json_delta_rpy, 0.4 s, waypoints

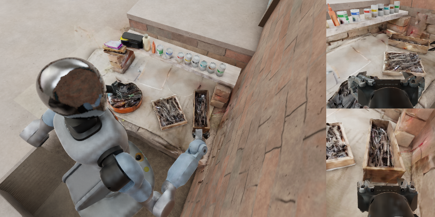R 580 -161 61, 61 36 -71, 68 -69 23, 73. L 304 329 245, 79 -21 -57, -26 -96 -1, 104. Camera 36 -417 1273, 31 41 -86, 79 -61 0

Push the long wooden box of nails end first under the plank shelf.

{"right": {"position": {"x": 26.7, "y": 31.9, "z": 2.8}, "rotation": {"roll": 1.2, "pitch": 0.0, "yaw": -2.4}, "grip": 0.69}}
